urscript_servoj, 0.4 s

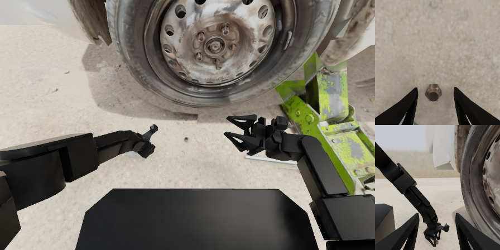R joints -4 19 6 -82 -6 72 -30, 452 -94 352, 25 94 25, 97 -25 -1, 49. L joints 35 -23 -83 41 53 -9 -27, 521 211 15, 20 -17 -97, -65 -76 0, 49. Torso joints 328. Base. Camera 220 25 761, 50 0 -87, 0 -100 0
servoj([-0.0738, 0.3380, 0.1000, -1.4371, -0.0982, 1.2547, -0.5170]) # right
rq_move(129) # right
servoj([0.6032, -0.4090, -1.4478, 0.7226, 0.9222, -0.1615, -0.4672]) # left
rq_move(129) # left
set_torso([0.328])
set_base([0.000, 0.000, 0.0000])

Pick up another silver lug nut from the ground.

servoj([-0.0739, 0.3433, 0.1085, -1.4371, -0.1068, 1.2426, -0.5152]) # right
rq_move(126) # right
servoj([0.6032, -0.4065, -1.4480, 0.7143, 0.9201, -0.1630, -0.4640]) # left
rq_move(234) # left
set_base([0.000, 0.000, -0.0006])
